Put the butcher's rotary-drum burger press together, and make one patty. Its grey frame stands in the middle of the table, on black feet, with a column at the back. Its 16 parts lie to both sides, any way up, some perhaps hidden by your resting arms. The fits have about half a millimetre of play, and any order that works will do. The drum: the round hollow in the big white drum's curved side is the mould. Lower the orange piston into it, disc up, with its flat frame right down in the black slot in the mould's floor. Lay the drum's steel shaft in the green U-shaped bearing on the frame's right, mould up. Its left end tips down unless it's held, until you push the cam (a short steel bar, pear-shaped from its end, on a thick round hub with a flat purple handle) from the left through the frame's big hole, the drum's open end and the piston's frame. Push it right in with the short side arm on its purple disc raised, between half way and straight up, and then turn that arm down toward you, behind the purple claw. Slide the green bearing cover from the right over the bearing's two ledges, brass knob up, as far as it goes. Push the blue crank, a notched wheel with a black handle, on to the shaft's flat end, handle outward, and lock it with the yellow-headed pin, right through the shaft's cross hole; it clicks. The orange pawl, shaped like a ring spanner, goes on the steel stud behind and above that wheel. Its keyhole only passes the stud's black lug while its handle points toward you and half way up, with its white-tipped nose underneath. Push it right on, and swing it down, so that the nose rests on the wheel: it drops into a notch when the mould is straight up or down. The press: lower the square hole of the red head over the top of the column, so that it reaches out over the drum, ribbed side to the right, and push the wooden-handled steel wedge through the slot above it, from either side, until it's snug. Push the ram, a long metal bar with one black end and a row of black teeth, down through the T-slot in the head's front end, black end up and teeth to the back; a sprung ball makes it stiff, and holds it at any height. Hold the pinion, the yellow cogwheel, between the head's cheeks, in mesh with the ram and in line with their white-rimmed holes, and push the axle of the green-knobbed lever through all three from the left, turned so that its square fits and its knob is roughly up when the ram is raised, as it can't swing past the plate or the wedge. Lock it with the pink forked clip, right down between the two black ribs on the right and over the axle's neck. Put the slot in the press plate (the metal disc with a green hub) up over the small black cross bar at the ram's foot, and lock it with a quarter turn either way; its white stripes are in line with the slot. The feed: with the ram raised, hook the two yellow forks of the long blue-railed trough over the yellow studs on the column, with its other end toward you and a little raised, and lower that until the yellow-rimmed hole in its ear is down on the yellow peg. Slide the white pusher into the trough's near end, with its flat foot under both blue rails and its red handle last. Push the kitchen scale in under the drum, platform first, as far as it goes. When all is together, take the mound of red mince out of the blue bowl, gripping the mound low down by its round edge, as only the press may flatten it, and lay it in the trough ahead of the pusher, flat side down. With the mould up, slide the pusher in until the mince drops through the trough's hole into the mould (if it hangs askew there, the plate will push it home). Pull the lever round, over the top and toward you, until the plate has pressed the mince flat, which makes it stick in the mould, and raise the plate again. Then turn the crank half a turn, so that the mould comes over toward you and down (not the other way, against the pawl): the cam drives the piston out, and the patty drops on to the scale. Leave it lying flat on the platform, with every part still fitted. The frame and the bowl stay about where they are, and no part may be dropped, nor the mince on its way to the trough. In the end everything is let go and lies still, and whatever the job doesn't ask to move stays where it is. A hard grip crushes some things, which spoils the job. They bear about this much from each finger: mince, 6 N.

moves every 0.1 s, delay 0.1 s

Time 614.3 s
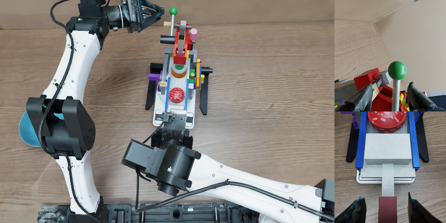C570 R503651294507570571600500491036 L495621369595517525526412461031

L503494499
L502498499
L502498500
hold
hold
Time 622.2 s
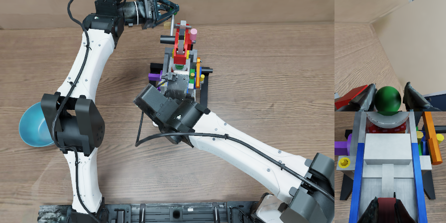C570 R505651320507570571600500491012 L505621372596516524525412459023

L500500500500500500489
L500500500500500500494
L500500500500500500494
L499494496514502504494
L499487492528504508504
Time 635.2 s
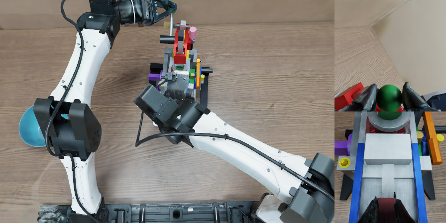C570 R505651320507570571600499491012 L503617369595517525527417452022

L508513505495502499500
L508513505496502499500
L507511504497502499500
L507507501498502499500
L506502498
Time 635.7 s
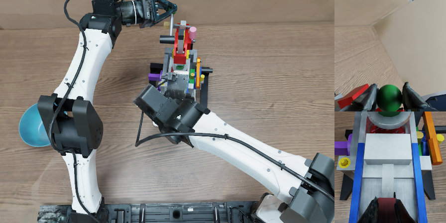C570 R505651320507570571600499491012 L504621372595517525527415455022

L506499496
L506497496
L505497496
L505497496
L504497496
L503497497
L502497497
L501497498
L501497498
L501497499
L501497499
L501498499
L501497499
L501498499
L500498499
L500498499
L500498499
L500498499
R499500501500499500524 L500498499500500500514
R499500501500499500524 L500498499500500500513
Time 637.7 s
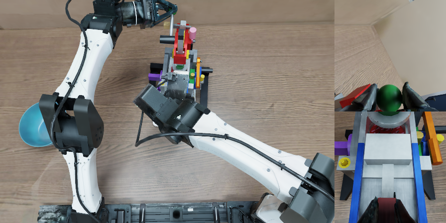C570 R505652321507570571600498492029 L504621372595517525526414456030

R501499499500500500513 L500498499500500500508
R502495498
R502495498
R502495498
R500487491501502504500 L494499498
R498480484502503504500 L488498497501500500500
R497472480503503505500 L485498495
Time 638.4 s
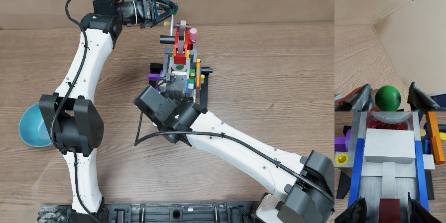C570 R506653319509572569600495492035 L504620372595517525526414456034

R493464479505502506500 L483497493
R497464483504502505500 L479496492
R500466486503502504500 L479493489503502500500
R505474501503503505500 L476490487505502500500
R507479513503504507500 L470488486507502501500
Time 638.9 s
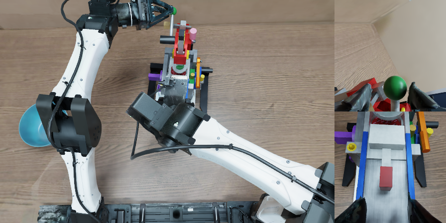C570 R505644312508572569600497491035 L499622371596517523526414456034

R511483526500504511500 L463486479508502501500
R513485536498503515500 L460482472510503501500
R518481533494501517500 L459480463509503501500
R520477525491499518500 L459480459509503500500
R515476512490497519500 L464483459509503499500
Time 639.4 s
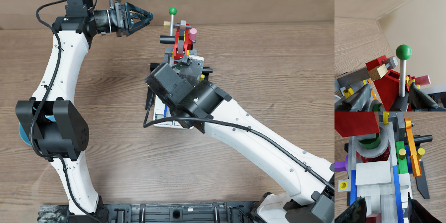C570 R514640326504576565597512481035 L483623364595520524529413459034

R511478501489496519500 L469485461508502499500
R504484492489496519500 L478488465505502498500
R501488491489497520500 L483489469504501498500
R498493489489499521500 L490488477504502498500
R497495489488501522500 L495488483504502498500
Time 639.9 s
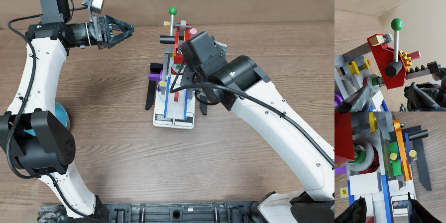C570 R520637327488584553593528477035 L473623354595520525528413461034

R495497487486503526500 L498487488505502498500
R494500486484505528500 L498487489505502498500
R496504486481508531500 L498487489505502498500
R498511484478510533500 L498488490505501498500
R499517486476512535500 L498489491503501499500
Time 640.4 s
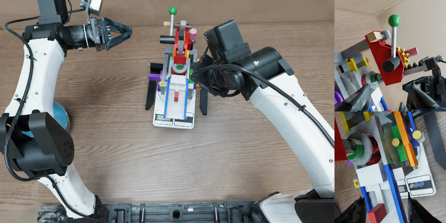C570 R522639326466586539577549460035 L473621352595518525527414458034

R498518487476513536500 L499492494
R498516488475513537500 L499497498
R499514489475513537500 L499497501
R500512492475513538500 L500497501
R501513493475512539500 L500498501
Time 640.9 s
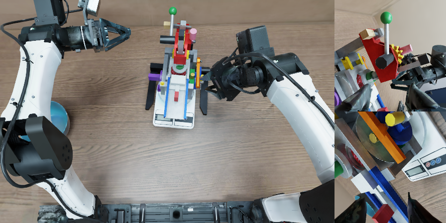C570 R527646328440574529541560432035 L473620351596517524526414457034

R505516497475510540500 L500498501
R508519501475508541500 L500498501
R515527512480505538500
R521531519486503536500
R521532524495500529500
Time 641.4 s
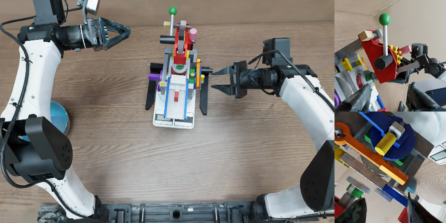C570 R536655337417547531503558419035 L473619351596517524526414456034

R518531523500498523500
R510525519503496516500
R507521517504495511500
R503512515505495508500
R503506515508495506500
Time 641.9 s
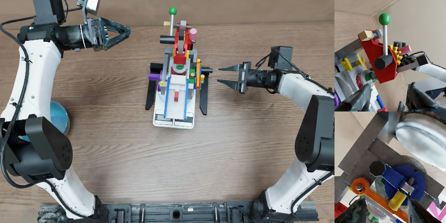C570 R543667348411532533493561421035 L473619351596517524526414456034

R500502508506496505500
R499500502504496504500
R498500499502497504500
R499500499502497503500
R499501498501497503500
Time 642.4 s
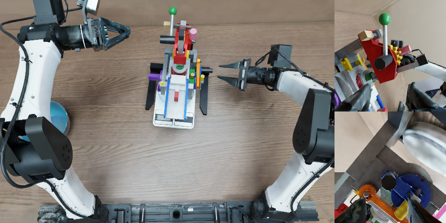C570 R544667351410530533493564424035 L473619351596517524526414456034

R499501498501497503500
R499501498500498503500
hold
hold
hold
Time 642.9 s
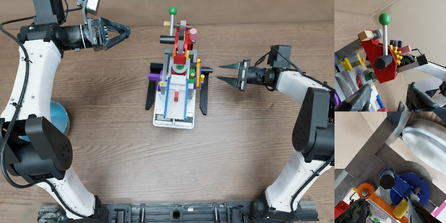C570 R543668350409527531493565424035 L473619351596517524526414456034

hold
hold
R493503502498501500500
R485507504496501500500
R480510504494501501500
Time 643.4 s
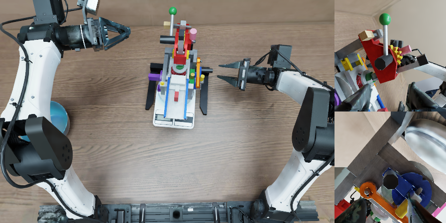C570 R543666352409525533492568427035 L473619351595517524527414456034

R478514501491501500500
R482515498491501500500
R486514498492502499500
R488513498493502499500
R487514498494502499500
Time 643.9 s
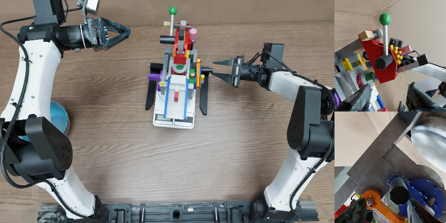C570 R538667354408524532492567426035 L473619351595517524527414456034

R487514497495502499500
R486513497495501498500
R486512497495501498500
R487511497496501498500
R491511498496501499500
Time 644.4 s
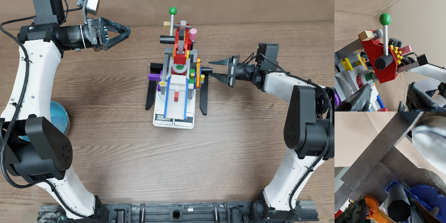C570 R534668355408524531493568427035 L473619351595517524527414456034

R494511497495501499500
R496511496495502499500
R495509496496502499500
R495508496496501499500
R495510495494501498500
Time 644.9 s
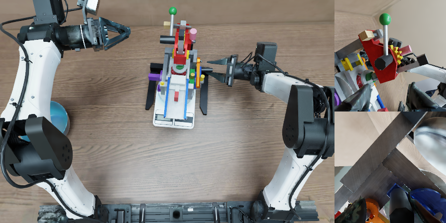C570 R534669355408524531493568427035 L473619351595517524527414456034

R496508495495501499500
R498506497
R500503498
hold
hold
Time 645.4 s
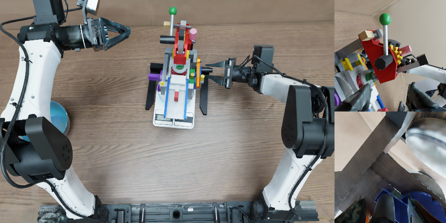C570 R533671354409526531492564423035 L473619351595517524527414456034

hold
R500499500501500500495
R500499500501500500495
R500499500501500500493
R500498500500500500493
R500498500500500500493
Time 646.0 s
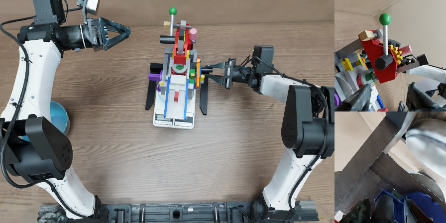C570 R533671354409526531492564424026 L473619351595517524527414456034

R500498500500500500493
R500498500500500500493
R500498500500500500493
R500498500500500500493
R499498500500499500493
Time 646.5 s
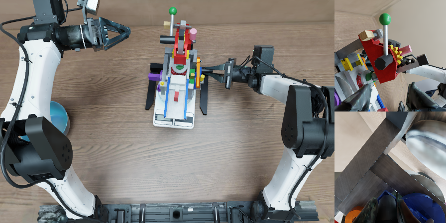C570 R533672354409527532492564424016 L473619351595517524527414456034

R499498500501499500495
R499497500501499500495
R499490499501499500506
R499483498
R499476494
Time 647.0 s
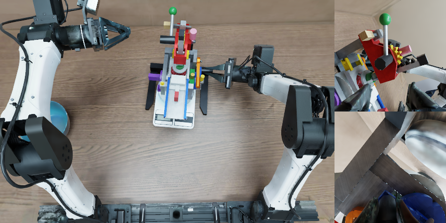C570 R533671354410529532492562422015 L473619351595517524527414456034

R498470490504499501500
R497467484505498502500
R495465477504497503500
R493468470503495504500
R492474465501494505500
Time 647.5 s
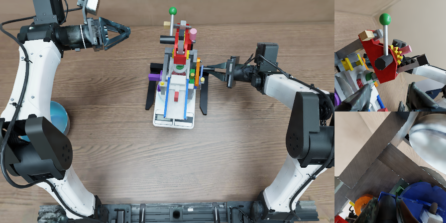C570 R534664351412531536492565424015 L473619351595517524527414456034

R492485464500494505500
R493496466499496504500
R494504468499497503500
R495510470498498502500
R495516473497498501500
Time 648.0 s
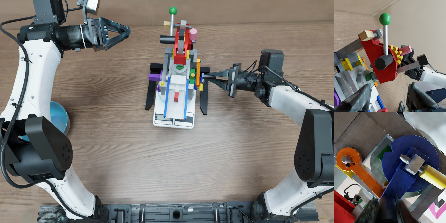C570 R532661339409526532492565425015 L473619351595517524527414456034

R495518478
R496516484
R497515489
R498514492
R498513494
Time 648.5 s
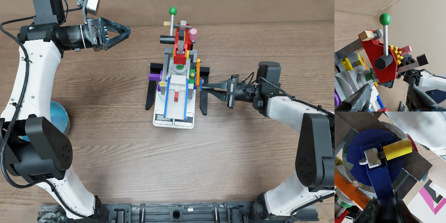C570 R531666333409526531493564424015 L473619351595517524527414456034

R498514494
R498513495
R498514496499500500500
R498516496
R498519496
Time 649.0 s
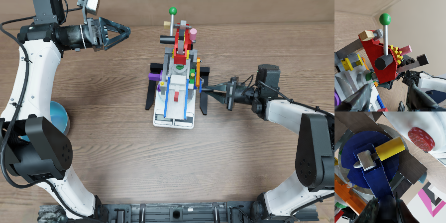C570 R531667333409526532493567426015 L473619351595517524527414456034

R498518496497500500500
R499516497497500500500
R499514498496500500500
R499513498497500500500
R499513498497500500500
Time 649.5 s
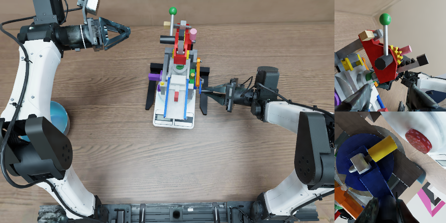C570 R531668332409525532493567426015 L473619351595517524527414456034

R499513498497500500500
R499511499497501499500
R499505500
hold
hold
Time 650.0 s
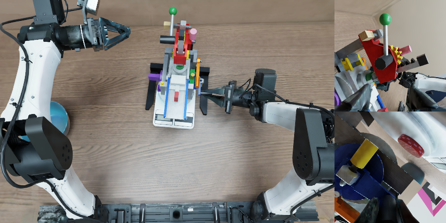C570 R531672332409526531493564424015 L473619351595517524527414456034

hold
R500499500500500500524
R500499500500500500524
R501498500501500500513
R502498501
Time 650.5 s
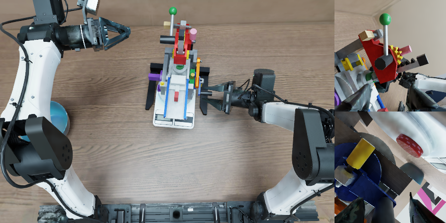C570 R530672331409527531493564423038 L473619351595517524527414456034

R502498501
R502497501
R510494499504499500500
R517490497507498500500
R522486496510497500500
R524480497513497500500
R525475498515496499500
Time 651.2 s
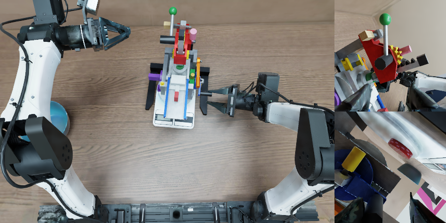C570 R536674329409529530493562422038 L473619351595517524527414456034

R525475498517496499500
R518477502518496499500
R515475504516496499500
R514473504512497500500
R516473505512498500500
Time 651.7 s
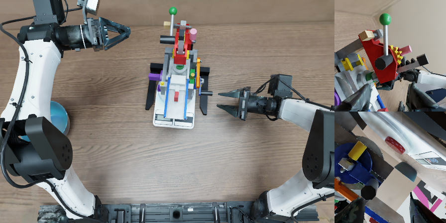C570 R543672325409530529495562422039 L473619351595517524527414456034

R514474506512499500500
R510476507512499500500
R509476506510499501500
R509476505506499502500
R510476505505500502500
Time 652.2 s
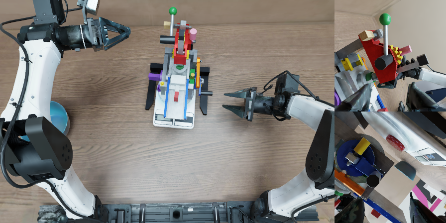C570 R547670324409530529495561421039 L473619351595517524527414456034

R510477506506500502500
R508479506506500502500
R506481507507500502500
R504483508508500502500
R503483508507500502500
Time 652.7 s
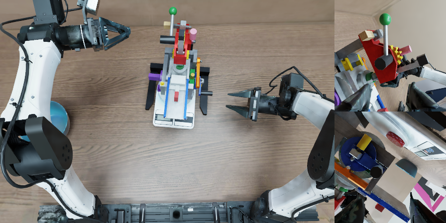C570 R549668323409530529494559420039 L473619351595517524527414456034

R503484507507500502500
R503484507507500502500
R502486506506500501500
R501489504504500501500
R501493502
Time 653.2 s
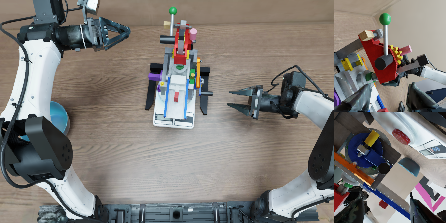C570 R550665325409527530493563423039 L473619351595517524527414456034

R501497501
hold
hold
hold
hold
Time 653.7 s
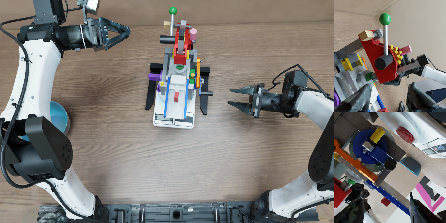C570 R550664325408526531493564423039 L473619351595517524527414456034

hold
hold
hold
hold
hold
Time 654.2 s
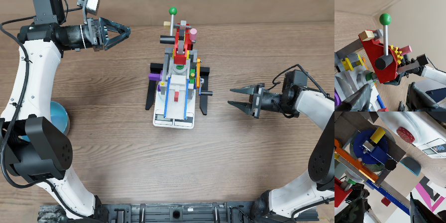C570 R550664325408526531493564423039 L473619351595517524527414456034

hold
hold
hold
hold
hold
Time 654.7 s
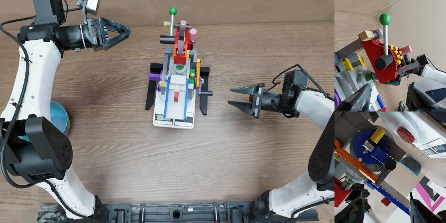C570 R550664325409526531493564423039 L473619351595517524527414456034

done
